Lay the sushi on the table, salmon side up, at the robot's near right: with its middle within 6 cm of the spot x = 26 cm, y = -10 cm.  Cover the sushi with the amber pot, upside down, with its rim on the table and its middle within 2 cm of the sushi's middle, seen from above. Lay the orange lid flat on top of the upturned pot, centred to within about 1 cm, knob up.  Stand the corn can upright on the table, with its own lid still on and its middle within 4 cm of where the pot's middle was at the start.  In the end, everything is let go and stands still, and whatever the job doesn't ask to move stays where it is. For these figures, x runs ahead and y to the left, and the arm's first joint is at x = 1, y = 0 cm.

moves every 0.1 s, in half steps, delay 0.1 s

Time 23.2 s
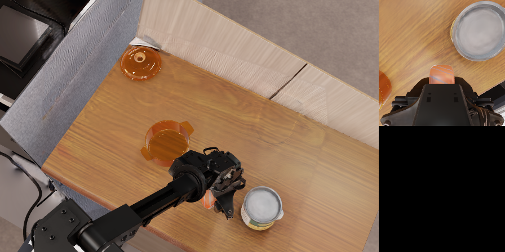C565 R513705314502600502460499592030

R481530485494498504490
R483524489496498504490
R488516495
R494514500
R494514500500498500490
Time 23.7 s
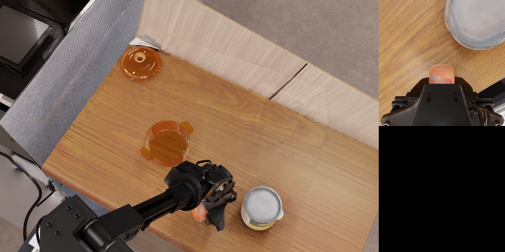C565 R510710310499600499460500592030

R492514500
R494512502500498502490
R494512502
R494508502
R496508502
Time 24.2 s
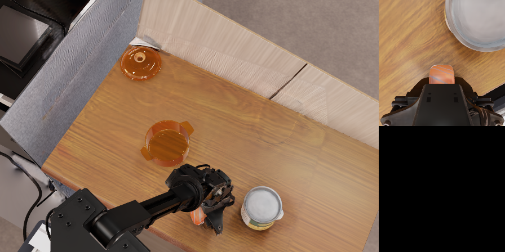C565 R509714309498600498460501592030

R498508504
R496504504
R496498506
R498498506500500500523
R498498506500500500523
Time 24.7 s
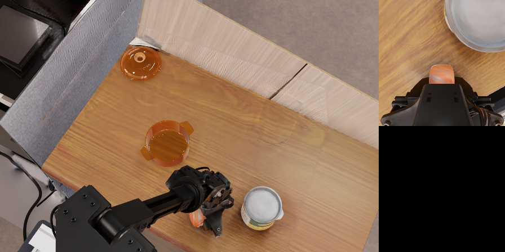C565 R509716309498600497460501591031

R498498506502498500518
R498498502
R500498502
R500498504
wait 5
R502486502
R504474502500500498500
R502460502500500496500
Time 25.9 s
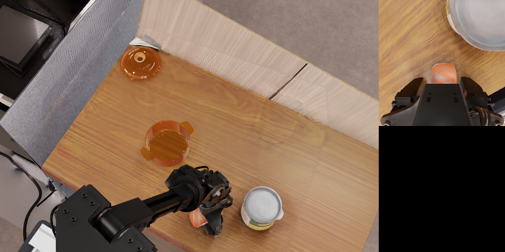C565 R508716309497600497459501591050

R502442504502500494500
R493446510505498488500
R487456515509498480500
R475470519513494473500
R469480524516492467500
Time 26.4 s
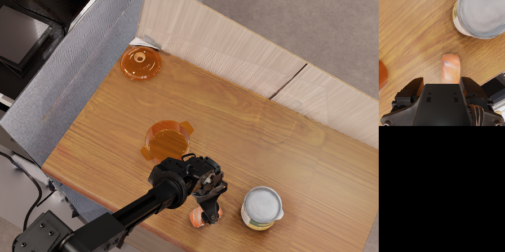C565 R507704312507600502459501591050

R465486526518490467500
R465488528520490469500
R465490526518490469489
R465492526515490471489
R467496524513490473494
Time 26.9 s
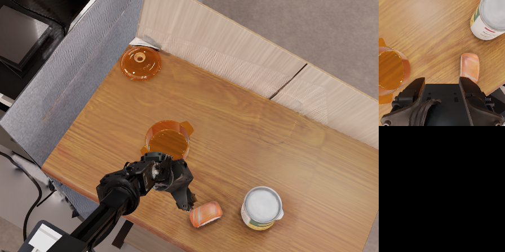C565 R499702319535592518455500589043

R467498524513490473500
R467500524515490471500
R469502522512490469500
R469500522512492467500
R465500528514492467500
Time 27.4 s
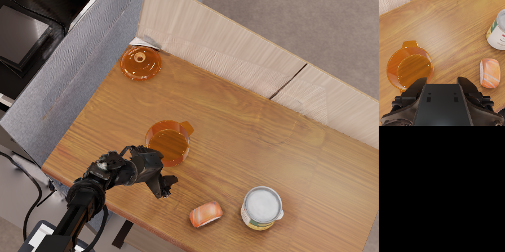C565 R491699326556576534450497587040

R465500530514490467500
R469502526513490471500
R477500519509492480500
R483502517509494482500
R485502517509496484500
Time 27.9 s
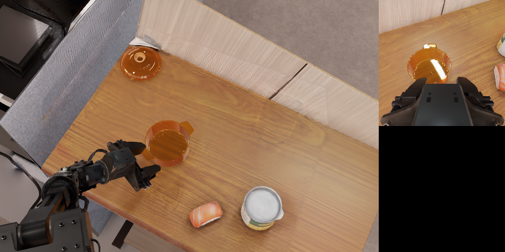C565 R484700331569557545446500584040

R485504515507496486500
R489502515507496488500
R491502512505496490500
R491504512507498490500
R491504512507498490500
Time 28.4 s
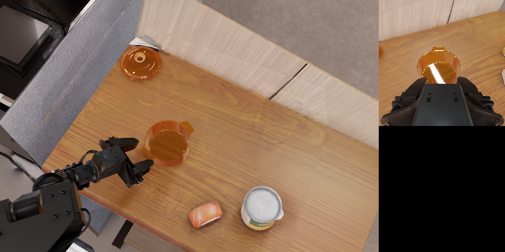C565 R481701334573548549444500583040

R492506508504496492500
R496500506504498496500
R500498504
R500498504
R500496504
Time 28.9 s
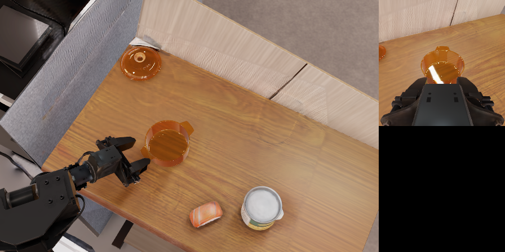C565 R480702335574545551443501582040

R500496504
hold
hold
hold
R506506502
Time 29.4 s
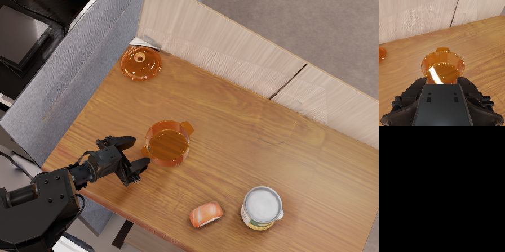C565 R480702335574544551443500582040

R510514503498502502500
R516518503
R514518503
R514518501
R512516503
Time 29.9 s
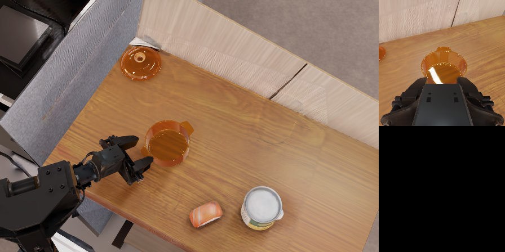C565 R481704336574543552442500582040

R510514503
R510514503
R510516502
R508512500
R504508500498502504491
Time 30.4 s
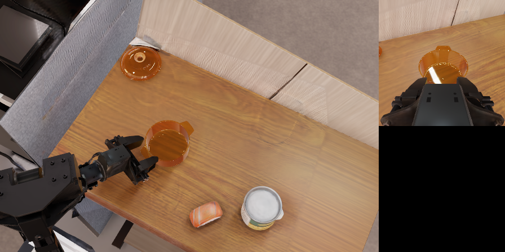C565 R483706337574542552443501582040

R502504500500500504491
R502506498498502504495
R502506498
R504506498
R502504498
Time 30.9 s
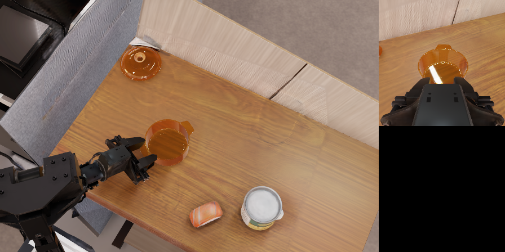C565 R483707338574543552442500582032

R502502498500500502469
R500500500500500500469
R500500498498500500471
R502500500500500500471
R502500500500500500471
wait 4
R500494498
R500486498
R502474496496500500490
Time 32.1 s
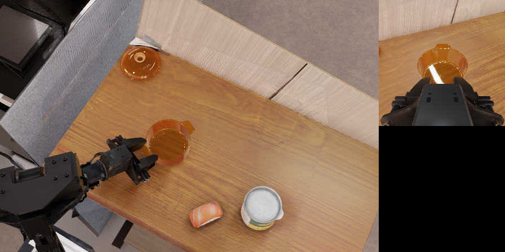C565 R484707338573544552442500582031

R504466494490498502490
R506462494484496505490
R512464493478496505490
R512468493476494507490
R512468491474492507490
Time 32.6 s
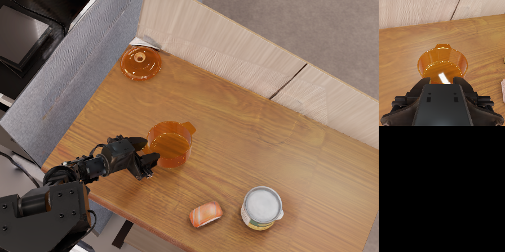C565 R485702335570556545438514577031

R514468493472492507490
R514468493474492507490
R516470493474494507490
R516472491470494507490
R514474491470492507490
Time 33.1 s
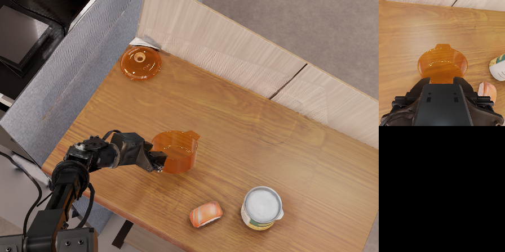C565 R488697332562573531430533564031

R513476489470492507490
R515478487468494506490
R517480485466496506490
R515480485466494506490
R515482485464494506490
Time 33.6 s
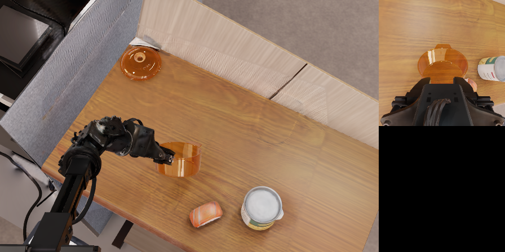C565 R491693330553584512422544544031

R513486483462494506490
R513484483462494508490
R513486483462492508490
R513486483462492508490
R511486483462494508490
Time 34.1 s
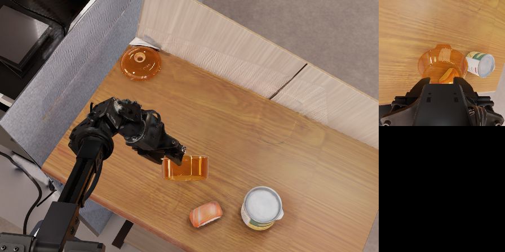C565 R495688327548587490416549521031

R511486483462494508490
R511484483462492508490
R511484483462492508490
R511484483462492506490
R511484483460492506490
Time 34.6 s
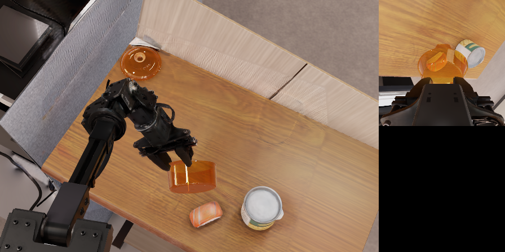C565 R498684324545583467412547498030

R513486483460492506490
R513488483460492506490
R513492483460492506490
R513496485460492506490
R513500483460490506490
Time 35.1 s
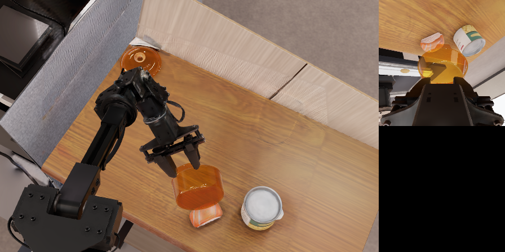C565 R501683320543572445410536476030

R513504483460490506490
R511506483458492506490
R511508483458492506490
R513516483458490506490
R511522483458490506490
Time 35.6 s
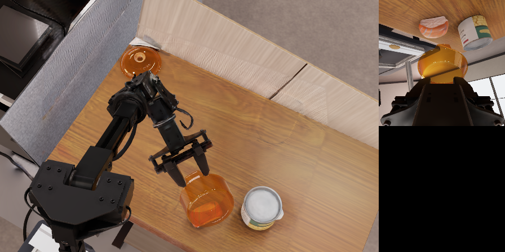C565 R505685317545554429411519458030

R507526486466494506490
R505524488476496503490
R505518490480496501490
R504514492484496501490
R502512492486496501490
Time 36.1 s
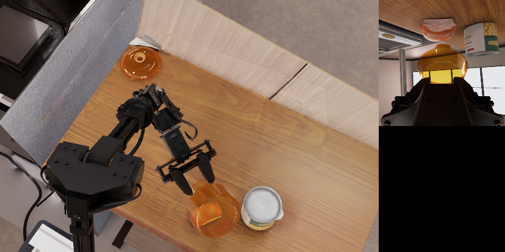C565 R507692315547540422413506451030

R502506494490498500490
R502506496490498500490
R502508496490498500490
R502512496490498500490
R502508496492498500490
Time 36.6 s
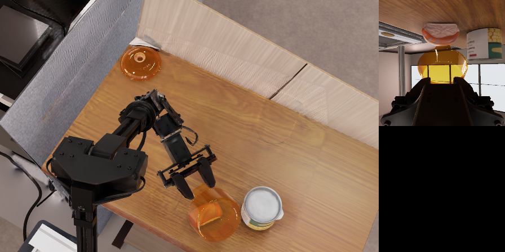C565 R507695314548536420414502450030

R502502496494496500490
hold
hold
hold
hold
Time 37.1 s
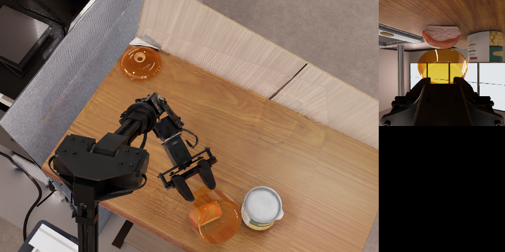C565 R508696314548534419414501449030

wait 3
R498504502502500500490
R496510504504502498490
R494520504
R490528506
R489532511
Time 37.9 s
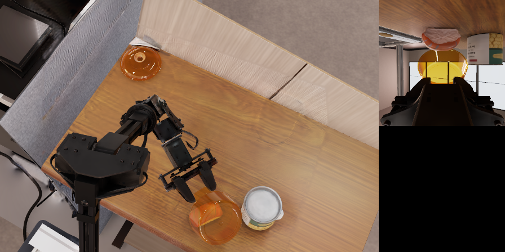C565 R508698314549533419414500448030

R487534515504500502490
R483534521
R481536523506500504490
R481540519506500504490
R483540515506502504490
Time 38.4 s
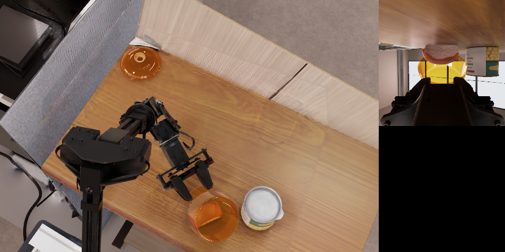C565 R506703316550532419415501448031

R485536515506502504490
R489534511506502504490
R488532509508502506490
R488530509508502506490
R490530508508502504490
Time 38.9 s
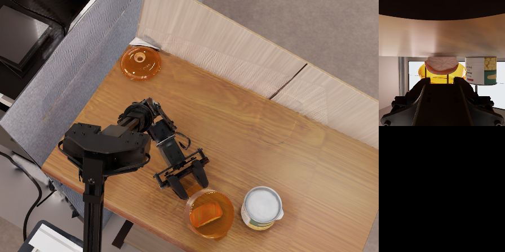C565 R505707318550532419415500448031

R490528508506502504490
R490526506506502504490
R492522506506502504490
R492518504506502504490
R492516504506502504490
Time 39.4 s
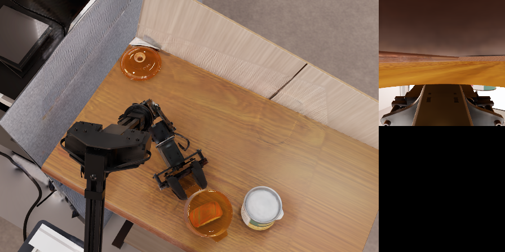C565 R504710319549532419415500448031

R492516504508502504490
R492516504506502504514
R492514504506502504513
R494508502504500502510
R498496502
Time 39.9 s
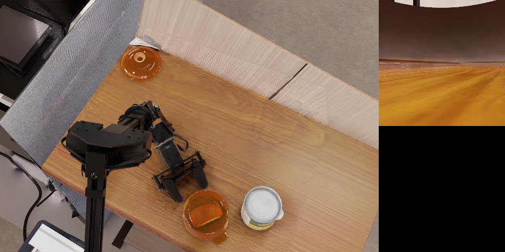C565 R504713319548536420414500449042

R498496502
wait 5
R498490504
R496482508
R491472518502500502500
R485462527
R480462543512502505500
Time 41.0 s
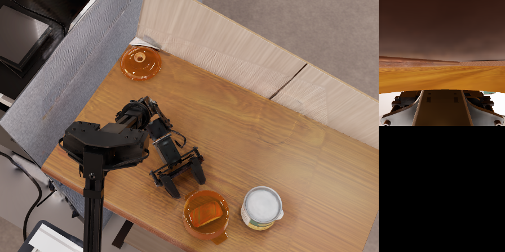C565 R502709322548537420414501449042

R477468555522504509500
R477474563529506511500
R475478567533508512500
R484484545522504509500
R484488545520504507500
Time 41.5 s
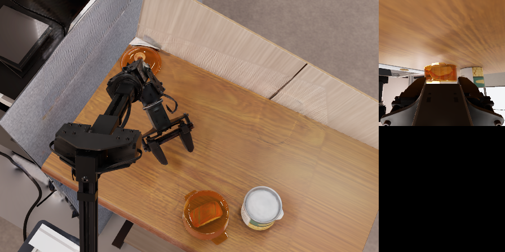C565 R497705336540557429411505454042

R479490559529508511500
R484494545520506507500
R484496545520504507500
R479498559529506511500
R484500545520506507500
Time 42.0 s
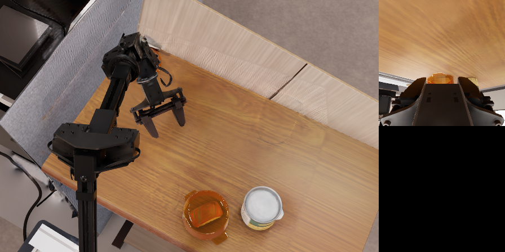C565 R492702349532575442409507460042

R484502547522504509500
R479506561529506513500
R486504545522506507500
R484506547522506507500
R477508561531506510500
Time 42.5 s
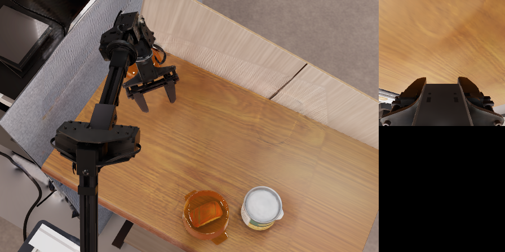C565 R488701361522588458406508466042

R486506547522504507500
R484508545520504507500
R479512561529506511500
R484512547522504509500
R486514543520504509500
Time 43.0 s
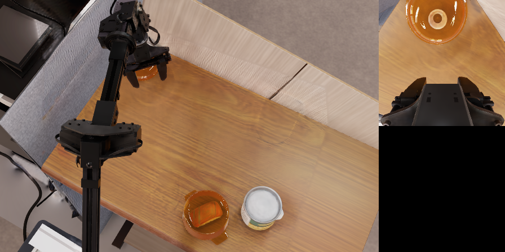C565 R483702375513597479404507473042

R483514553524506509500
R486514547520506507500
R488514537518504507500
R490512533516504505500
R491510528512504503500
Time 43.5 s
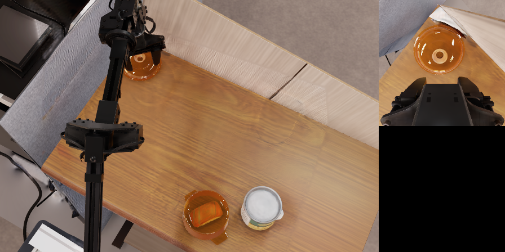C565 R479704385506600497403505478042

R491510522510502503500
R493512516508502504500
R495508516508502504500
R495508516506502504500
R495508514506502502500
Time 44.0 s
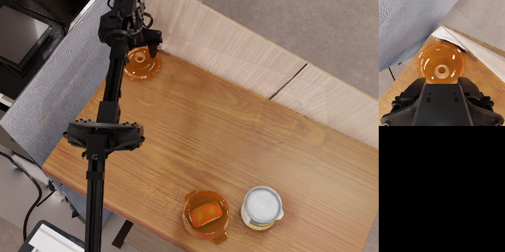C565 R477705390503600506402504480042

R497510512506502502500
R497508510
R498506504
R500506502
R500504500
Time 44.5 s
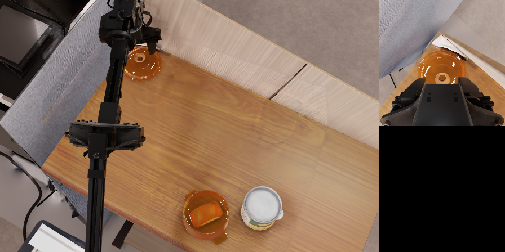C565 R477706393502599510402504481042

R500504500
R500504500
R500504498
hold
hold
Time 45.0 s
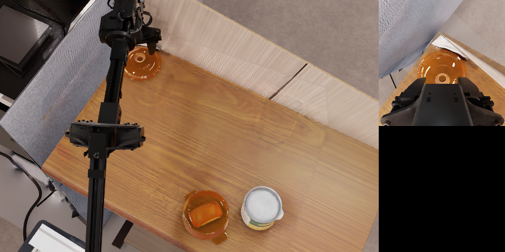C565 R477706393502600510402504481042

hold
R506506498
R510514496498502500500
R510514498
R508514500
R508512500
R508516498
